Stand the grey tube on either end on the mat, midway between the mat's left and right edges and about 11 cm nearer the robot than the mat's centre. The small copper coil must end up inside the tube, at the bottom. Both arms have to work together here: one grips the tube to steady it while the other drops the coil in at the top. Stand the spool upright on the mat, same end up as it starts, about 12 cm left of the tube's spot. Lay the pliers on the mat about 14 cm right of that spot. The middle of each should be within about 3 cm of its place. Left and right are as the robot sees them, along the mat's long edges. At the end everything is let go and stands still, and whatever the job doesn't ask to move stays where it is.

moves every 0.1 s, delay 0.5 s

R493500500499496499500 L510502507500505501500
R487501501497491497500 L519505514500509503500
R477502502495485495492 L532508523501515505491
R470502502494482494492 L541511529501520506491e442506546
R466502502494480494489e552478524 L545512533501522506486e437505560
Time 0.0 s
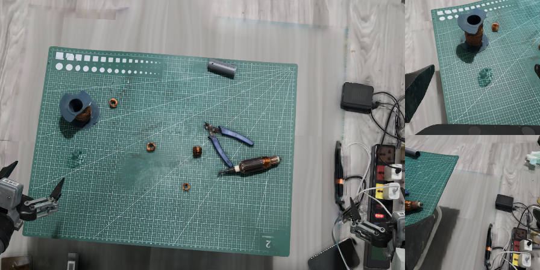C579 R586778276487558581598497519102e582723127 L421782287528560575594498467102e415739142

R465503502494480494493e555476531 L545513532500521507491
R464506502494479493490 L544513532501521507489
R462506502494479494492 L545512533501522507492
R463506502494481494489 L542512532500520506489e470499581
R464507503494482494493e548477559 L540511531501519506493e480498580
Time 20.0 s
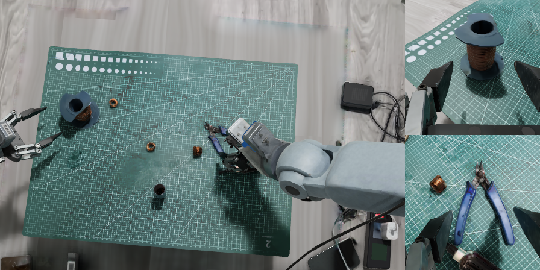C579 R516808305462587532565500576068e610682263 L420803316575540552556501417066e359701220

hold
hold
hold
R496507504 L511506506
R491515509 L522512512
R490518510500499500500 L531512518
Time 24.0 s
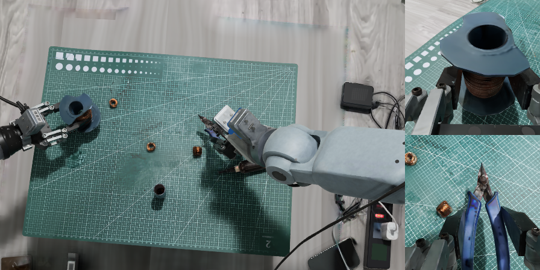C579 R509803308460586531561500579041e606680267 L437800318580540544548500412045e360707222

R500534460498495500490e500530503 L514511453499517500490e502512496
R500533475 L510518467499512500490e504519498
R502525491 L505519484499505500490
R502518496 L501516493
R501512501 L499513497
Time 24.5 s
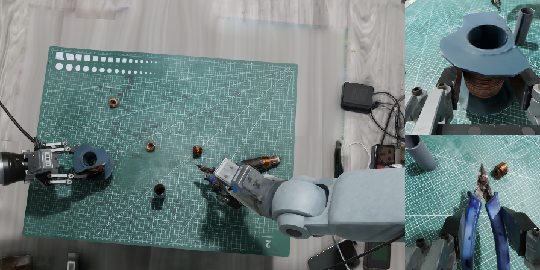C579 R508804281457586526550499587041e611680261 L446802289591540511512501401045e359706221

R501510501 L499511497
R501506500e493499507 L499507497
R501503500e494497506 L500503497
R502501501 L500502497
R501501501 L500502497
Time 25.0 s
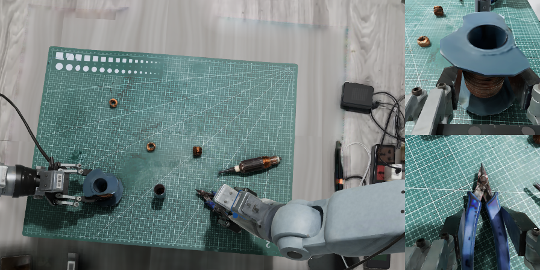C579 R508815272455587523547501588041e610690263 L450808278591540497497500400045e361712221

L500502497
L500502497
L500501498
hold
hold
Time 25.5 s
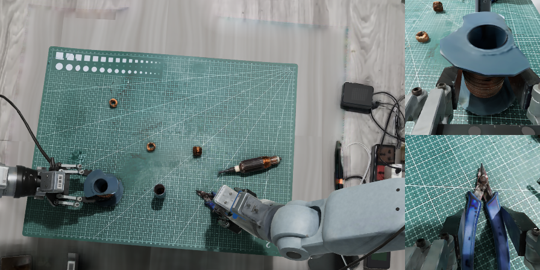C579 R509817272456587523547501588041e609691265 L450810278591540498497500400045e361713221

hold
R500500500500500500528 L500500499500500500523
R500500500500500500528 L500500499500500500523
R500500500500500500525 L500500500500500500521
R500500500500500500509 L499501500500500500507
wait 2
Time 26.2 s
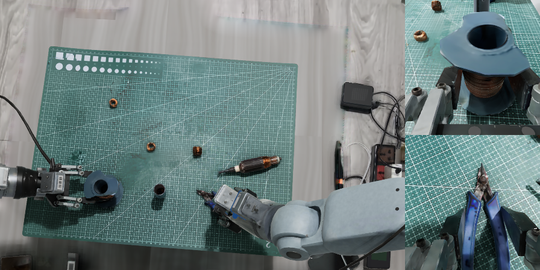C579 R509817272456587523547500588042e608691265 L450810278591540497497500400046e361713221

hold
hold
R505492498 L488495500
R510484496 L476490501
R519476499 L464478504
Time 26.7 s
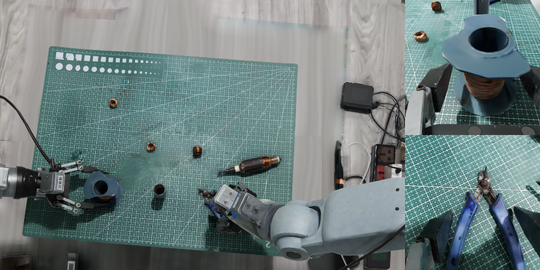C579 R509817272456587523547500588068e609690264 L450810278591540497497500400067e361712221

R527473503 L461466505
R526480508 L475465505
R520488508 L493470502
R510495504 L503482499
R504499502 L501494500
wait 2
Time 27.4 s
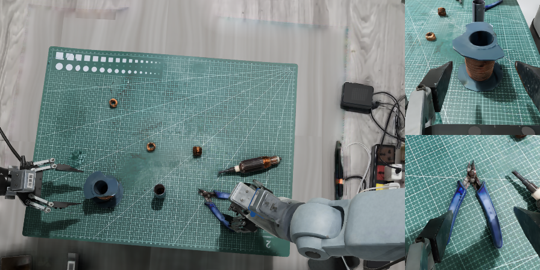C579 R517809273456587523547500588068e616681256 L436800278592540497497499400067e359704219

hold
hold
hold
hold
hold
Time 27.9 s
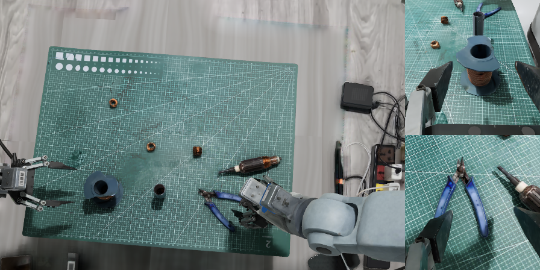C579 R521807274456587523547500588068e619678252 L435794278591540497497500400067e358699217

hold
hold
hold
hold
hold
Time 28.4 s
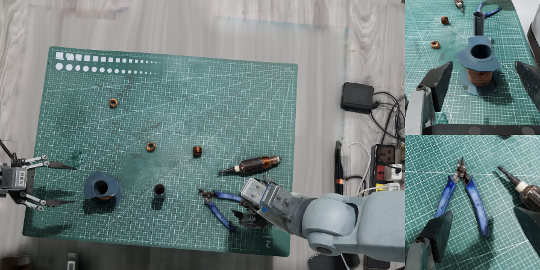C579 R521807274456587523547500588068e619678252 L436794278592540497497500400067e358699217

hold
hold
hold
hold
hold
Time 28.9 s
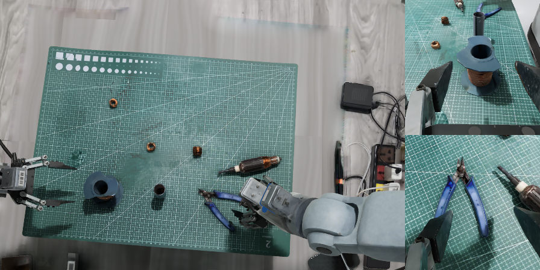C579 R521807274456587523547500588068e619678252 L436794278592540497497500400067e358699217

done
